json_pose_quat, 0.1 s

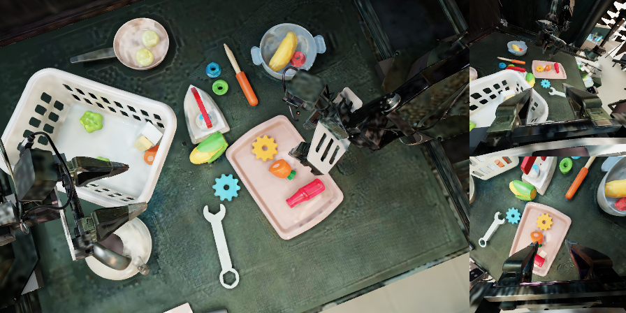R -12 -160 86, 22 39 -89, 61 -77 -19, 57. L -5 136 185, -1 -92 -38, -95 -11 30, 63. Camera -107 6 701, 17 -6 -98, -35 -94 0
{"right": {"position": [-0.012, -0.160, 0.086], "rotation": [0.158, -0.925, -0.300, -0.171], "gripper": 0.057}, "left": {"position": [-0.005, 0.136, 0.185], "rotation": [0.453, 0.673, -0.489, 0.319], "gripper": 0.063}}

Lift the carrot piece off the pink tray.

{"right": {"position": [-0.032, -0.144, 0.086], "rotation": [0.130, -0.914, -0.315, -0.221], "gripper": 0.056}}
